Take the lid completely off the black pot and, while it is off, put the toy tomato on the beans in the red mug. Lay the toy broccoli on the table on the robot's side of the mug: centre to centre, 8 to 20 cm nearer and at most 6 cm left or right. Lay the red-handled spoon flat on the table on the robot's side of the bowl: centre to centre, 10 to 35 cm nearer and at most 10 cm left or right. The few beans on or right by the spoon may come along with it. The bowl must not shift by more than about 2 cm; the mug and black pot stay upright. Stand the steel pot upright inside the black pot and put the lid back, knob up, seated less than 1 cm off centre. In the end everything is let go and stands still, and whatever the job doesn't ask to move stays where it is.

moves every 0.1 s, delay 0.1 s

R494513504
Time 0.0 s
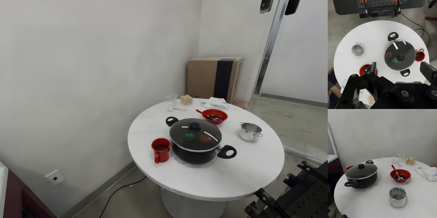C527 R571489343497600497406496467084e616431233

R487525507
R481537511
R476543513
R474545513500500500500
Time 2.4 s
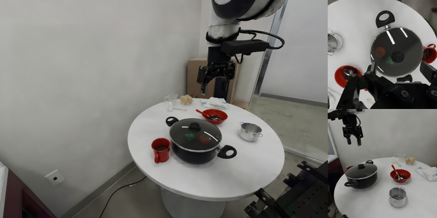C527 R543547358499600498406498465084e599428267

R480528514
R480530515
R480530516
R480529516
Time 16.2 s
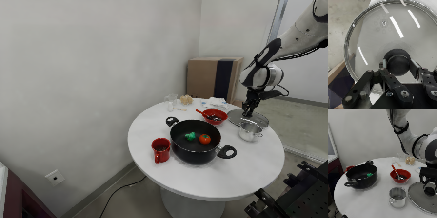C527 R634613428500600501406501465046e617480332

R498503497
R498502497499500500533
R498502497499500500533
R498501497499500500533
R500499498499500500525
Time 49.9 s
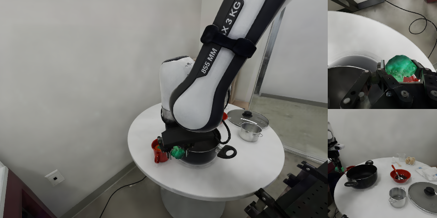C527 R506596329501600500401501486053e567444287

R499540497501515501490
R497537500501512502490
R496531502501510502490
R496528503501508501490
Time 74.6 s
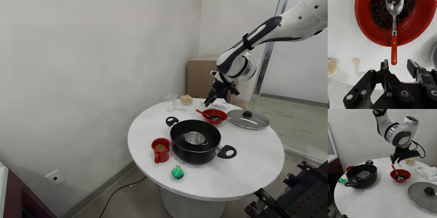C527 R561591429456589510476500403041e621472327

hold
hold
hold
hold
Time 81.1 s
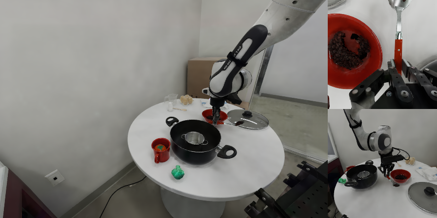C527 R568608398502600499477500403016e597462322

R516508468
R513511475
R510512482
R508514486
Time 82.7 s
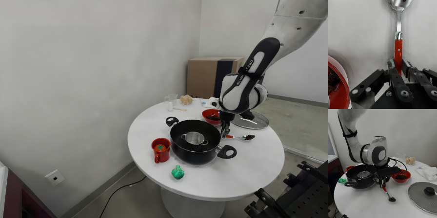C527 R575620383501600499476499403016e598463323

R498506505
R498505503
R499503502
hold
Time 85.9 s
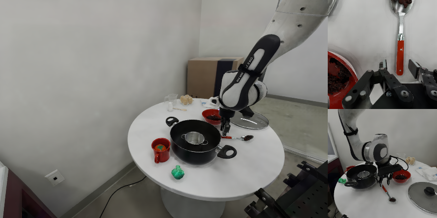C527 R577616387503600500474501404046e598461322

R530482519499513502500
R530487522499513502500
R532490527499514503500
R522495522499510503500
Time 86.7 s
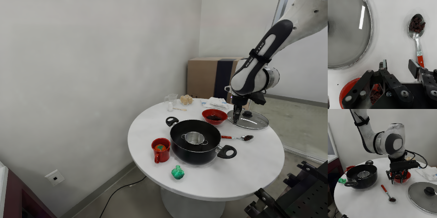C527 R597606399503600500452502412046e607457319

R524497526499511502500
R525498528499512502500
R530498532500513503500
R523502527500510503500
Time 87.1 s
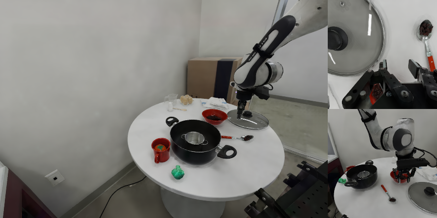C527 R604603404503600500444502417046e610457319

R525503528500511503500
R527504530499512503500
R531502534499513502500
R524504529499510502500
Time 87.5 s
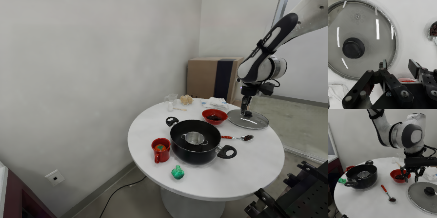C527 R615599411502600500434502425046e613459320

R525504530500511502500
R523505529500511503500
R524505529500511503500
R523505528500510503500
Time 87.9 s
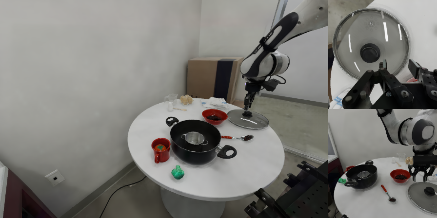C527 R623596417503600500427502432046e615461322

R515508523500507503500
R511509521500506503500
R508510519499505503500
R508509518499505503500
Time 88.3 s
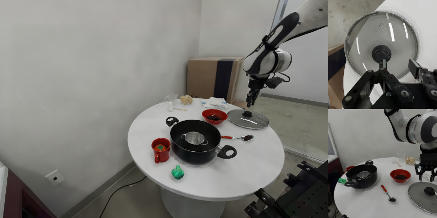C527 R629594421502600500422502437046e617463323

R508509517500505503500
R507509516500504502500
R506510515500504502500
R506510514500504503500
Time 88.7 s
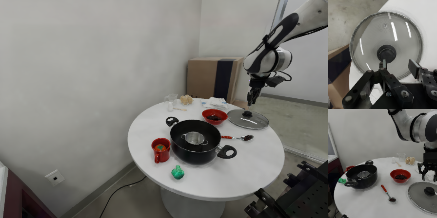C527 R632593424502600500420502441046e618465324

R506510514500504503500
R504510512500503503500
R502511511499502502500
R499511510
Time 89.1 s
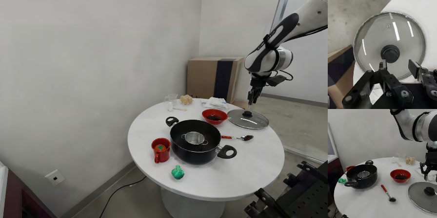C527 R634593425502600501418502443046e619466324

R498512509
R498512509
R497512508
R498511508
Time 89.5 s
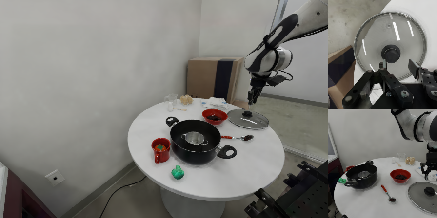C527 R634593426502600500417501444046e619467325

R498508506
R498503504
R499500502
R500497500
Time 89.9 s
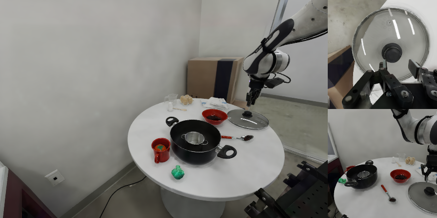C527 R634597428500600499417500445046e619470327

R501497499
R501497498
R501498497
R500498497
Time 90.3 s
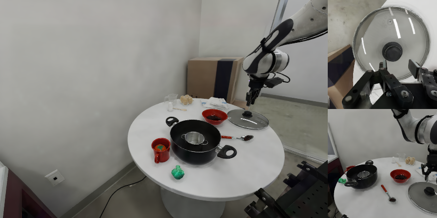C527 R634596428500600500417500444046e619470327

R500498497
R499498497
R499498497
R499498497
R499498497
R500498497
R500499497
R500499498
hold
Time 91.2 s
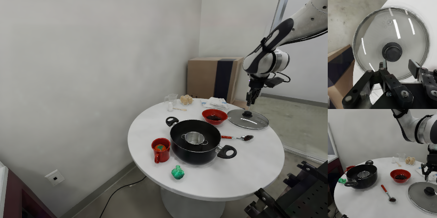C527 R634596428500600499417500444046e619470327

hold
hold
hold
hold
R500510501501500500539
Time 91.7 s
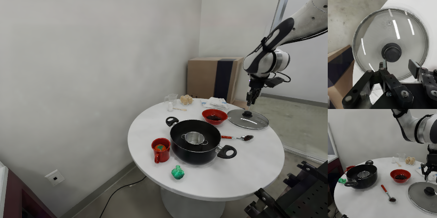C527 R634596427500600499417500444046e619470326

R501520502501500500539
R501529503501500500536
R502534506502500500527
R502535509502500500518
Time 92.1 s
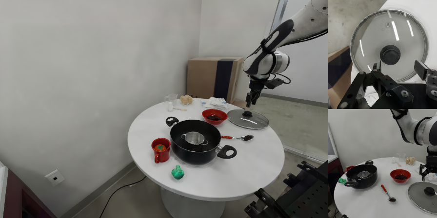C527 R633599426500600498417499444071e619471327

R502532510502500500509
R502527512
R503522514
R503519515503500500500
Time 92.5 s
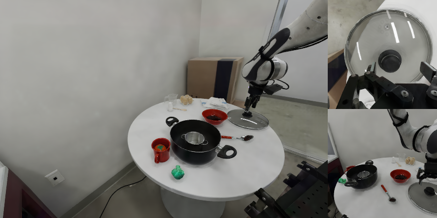C527 R633606424500600497417498444084e619474329

R503518515503500500500
R503519514503500500500
R503519514503500500500
R503518514
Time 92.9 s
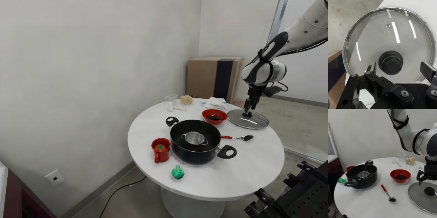C527 R633609425500600497417498444084e619476330

R502515514
R502512514
R502509513
R502508513
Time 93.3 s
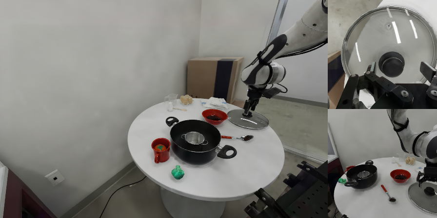C527 R633611425500600497417498444084e619478330

R502508513
R502508511
R501507508
R501505504
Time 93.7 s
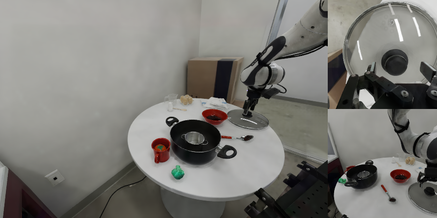C527 R634612427500600499417500444084e619480331

R500501502
hold
R500497499
R500497498
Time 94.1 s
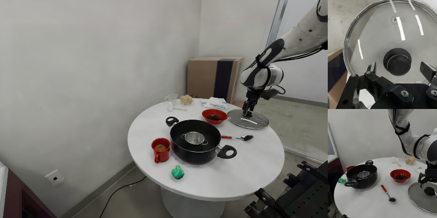C527 R634613429500600500417500444084e620481332

R500498497
R500498497
R500498497
R500498497
R499498497
R499498497
R499498497
R499498497
R499498497
R499498497
R499499498
R499499498
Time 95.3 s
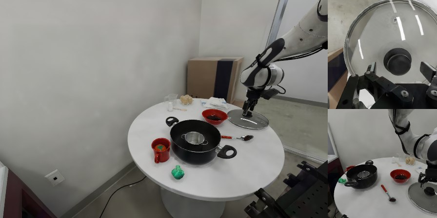C527 R634613429500600500417500444084e620481331

hold
hold
hold
hold
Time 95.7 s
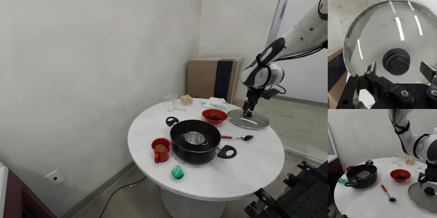C527 R634613428500600500417500444084e620481331

hold
R500500500500500500460
R500500500500500500460
R500500500500500500460
R500500500500500500460
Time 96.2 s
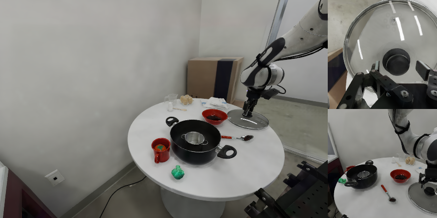C527 R634613428500600500417500444067e620481331

R500500500500500500460
R500500500500500500460
R500501500500500500460
R500501500500500500460
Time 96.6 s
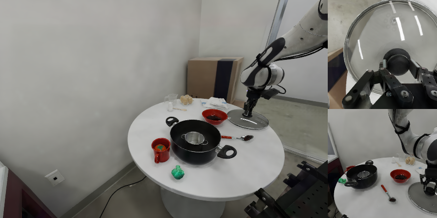C527 R634613428500600500417500444045e620480331

R500501500500500500460
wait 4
R500486500
R500471500
R495452497500502500490
R491433496
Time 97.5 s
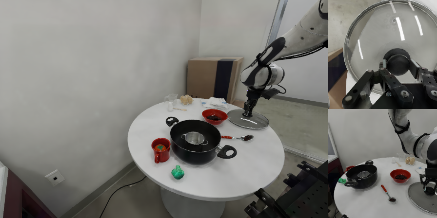C527 R634611428500600500417500444045e620479331

R477427488500504500490
R465429479500505500490
R457444472500506499490
R454459468500505499490
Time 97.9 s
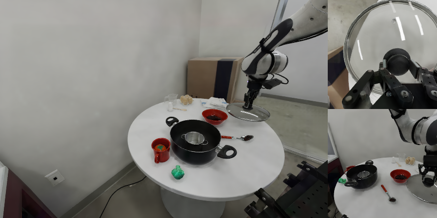C527 R628595426499600500417499445045e617468326

R455470468500505498490
R469479477501505498490
R471482481502505498490
R471484483503505498490
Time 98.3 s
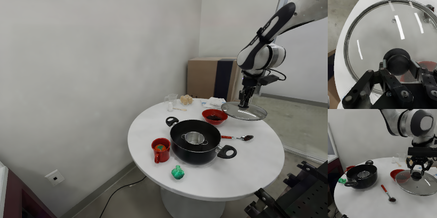C527 R615589417499600497416497446045e612458319

R466483482503506498490
R473484488504505498490
R470483487504505498490
R468482486504505499490
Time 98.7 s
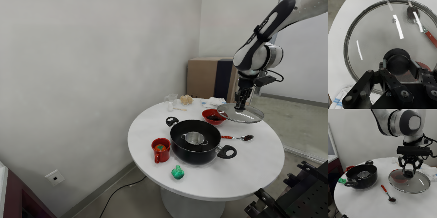C527 R606588410499600497414497448045e608454316

R464482484504505499490
R472483489504505499490
R470482488504505499490
R468482487504505498490
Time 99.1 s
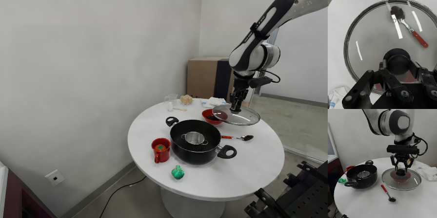C527 R596587404499600496413497450045e605450313

R463482485504505498490
R471483490504505499490
R469483489504504499490
R469483489504505499490
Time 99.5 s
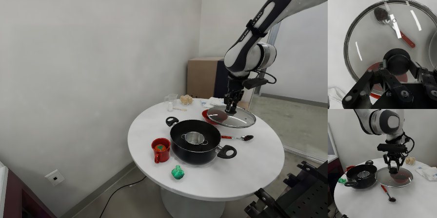C527 R586586398499600496412497452045e601447309

R464483486504505499490
R471483491505505499490
R469483490505504499490
R468482489505505499490
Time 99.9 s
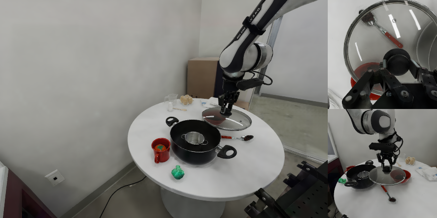C527 R576585392499600496411497454045e598444306

R463482487504505499490
R471483492504504499490
R468483491505504499490
R467483490505505499490
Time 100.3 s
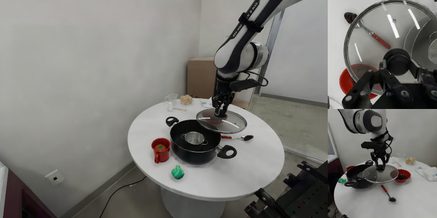C527 R567583386499600496410497456045e595442302

R463483488505505499490
R470484492505504498490
R468483492505504499490
R467483491505504499490
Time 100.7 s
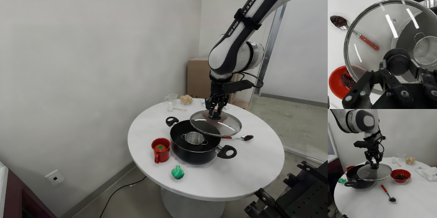C527 R557582379499600496409498458045e593441299

R462483489505505499490
R470484494505504499490
R468484492505504499490
R469484493505504499490
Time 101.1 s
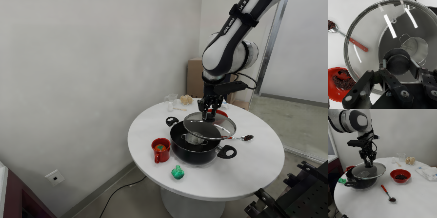C527 R547581374500600496408498460045e590440297

R469484493505504499490
R470484494504504500490
R479485499504503500490
R483485501504503500490
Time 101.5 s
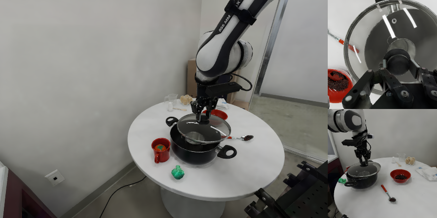C527 R539580369500600496408498461045e588439295

R485485502504504500490
R485486502504504499490
R485486502504503499490
R486486502504503499490
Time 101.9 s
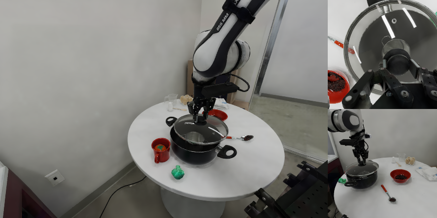C527 R536580367500600497407498463045e587439294

R487486503504503500490
R488485504504503500490
R488485504504502500490
R490486505504502500490
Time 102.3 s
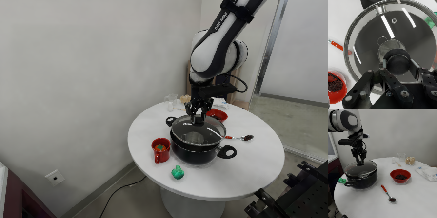C527 R533579365500600497407499463045e586439294

R492486506504502499490
R494487507504502499490
R495487508504502499490
R496487508503502500490
